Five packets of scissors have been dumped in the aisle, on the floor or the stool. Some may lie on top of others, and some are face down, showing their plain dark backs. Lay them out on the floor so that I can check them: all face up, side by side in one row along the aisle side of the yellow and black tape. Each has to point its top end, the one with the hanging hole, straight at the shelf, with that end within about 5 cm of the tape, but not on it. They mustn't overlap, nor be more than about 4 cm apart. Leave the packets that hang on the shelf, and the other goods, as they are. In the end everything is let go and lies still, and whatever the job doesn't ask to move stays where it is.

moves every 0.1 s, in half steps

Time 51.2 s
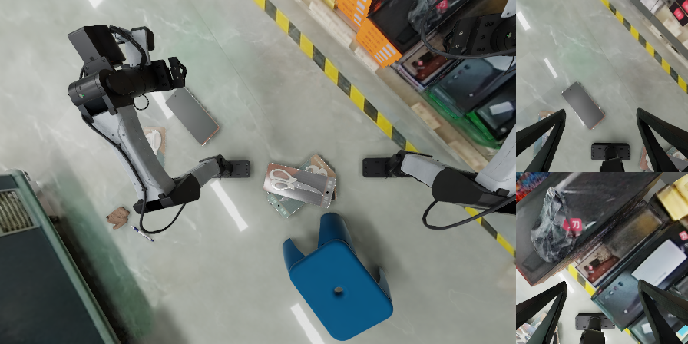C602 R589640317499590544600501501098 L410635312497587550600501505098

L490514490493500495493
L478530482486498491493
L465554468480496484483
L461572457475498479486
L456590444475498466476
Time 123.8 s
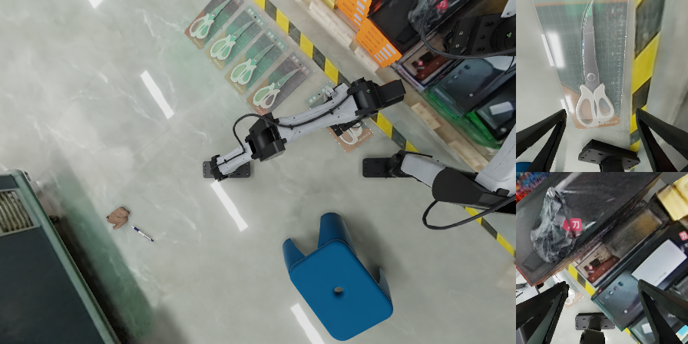C602 R589640317499590544600501501098 L539701288505600504581494558096

L474536493488488513500
L472536492489490515500
L469534490489490515500
L469534490489490515500
L470532492491492514500
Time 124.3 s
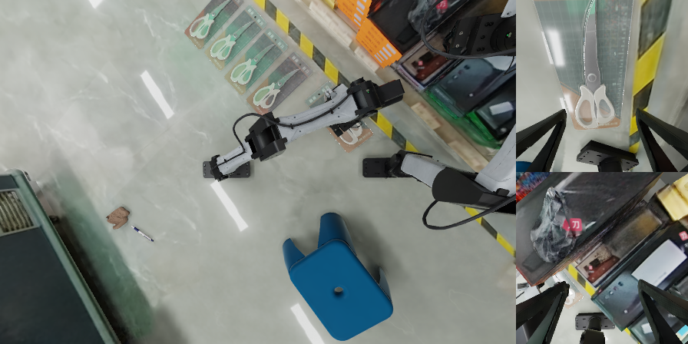C602 R589640317499590544600501501098 L538703288504600502580496560096

L476526493492494512500
L482516493494496509500
L486506493497498507500
L489500494
L493496495
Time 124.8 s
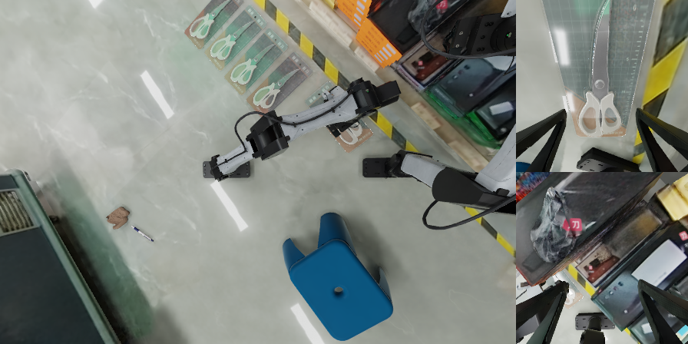C602 R589640317499590544600501501098 L536706288499600499578501562096

L495494497
L500494498
L502494500
L502494500
L502494500
L502494500
L502494500
L502494500
L502494500
L502494500
L502494500
L502494500
L502494500
L504506501
L509518502
L509526502
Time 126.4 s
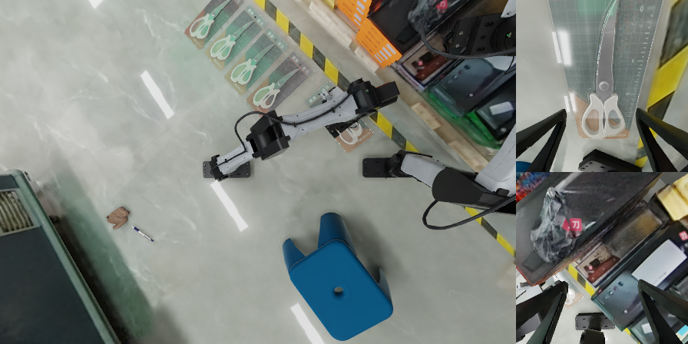C602 R589640317499590544600501501098 L535707287498600499578503562096

L511532504
L511538506
L516538507501500494500
L520528506503500493500
L520520506503500493500
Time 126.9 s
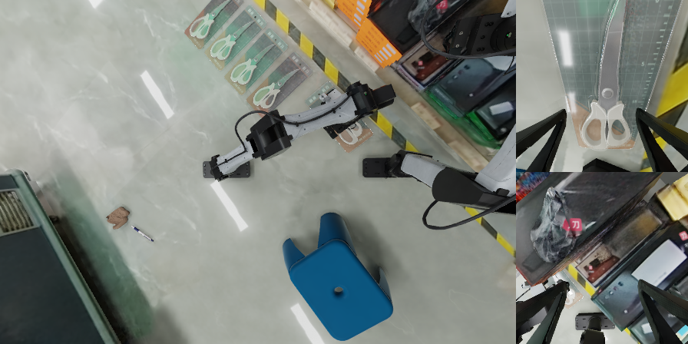C602 R589640317499590544600501501098 L534711287497600498578504562096

L520514506503500493500
L516514507
L513514505
L513514503
L511514504
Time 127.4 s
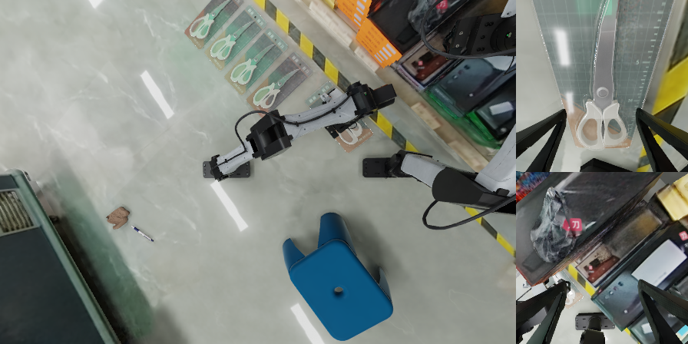C602 R589640317499590544600501501098 L536711288499600499578501562096

L507512503
L502512502
L500512500
L498512498
L496510499
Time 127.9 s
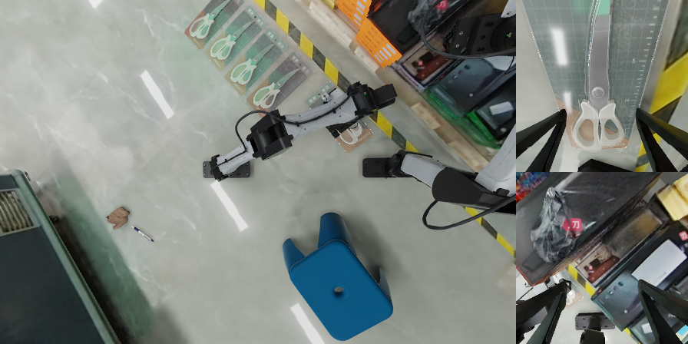C602 R589640317499590544600501501098 L537712288500600500578500562096

L496508499
L498504498
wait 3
L500506500
L500514500
L500514500500500500460
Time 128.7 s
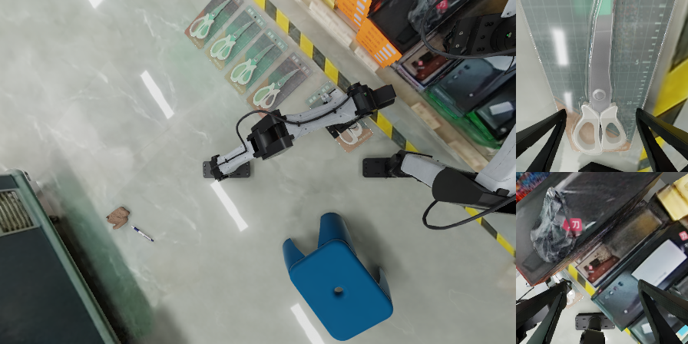C602 R589640317499590544600501501098 L536713288500600500578500562087

L498514500500500500460
L496514499498500502460
L496512499498500502460
L496512499498500502460
L495512497498500502460
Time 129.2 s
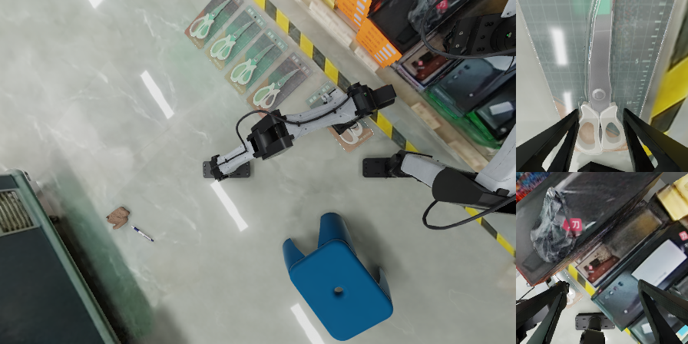C602 R589640317499590544600501501098 L537713288500600500578500562061

L495512497
L495492497
L496470499
L496438499
L495406497
L482380500500518500490
L462370502500536500490
L431394502499558504490
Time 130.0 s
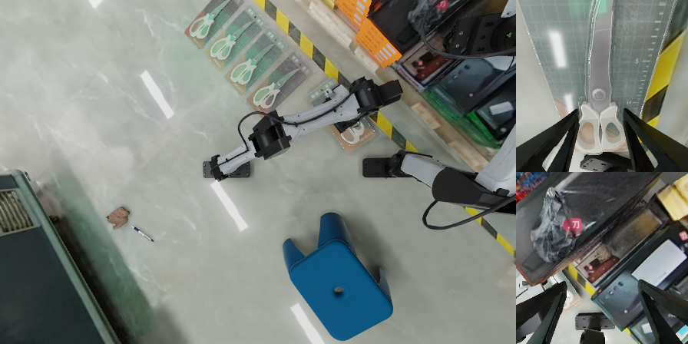C602 R589640317499590544600501501098 L536706288497600498583503555061

L420392510500572500490
L416396517501580494490
L421406522502586487490
L429426523503590485490
L440444525505592483490
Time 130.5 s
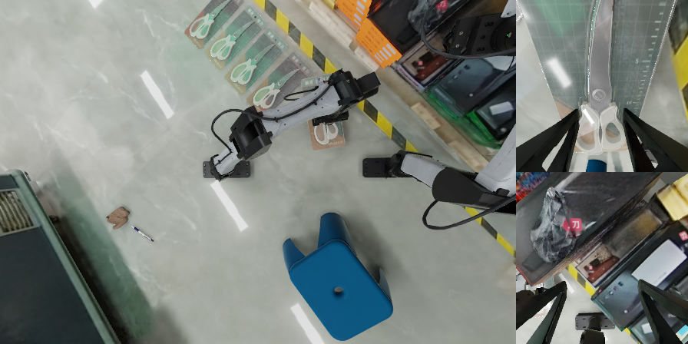C602 R589640317499590544600501501098 L517700289490599495599510512061

L446454527506592478490
L449458531506594478490
L452462534507592476490
L456466536507592476490
L460474533507586476490
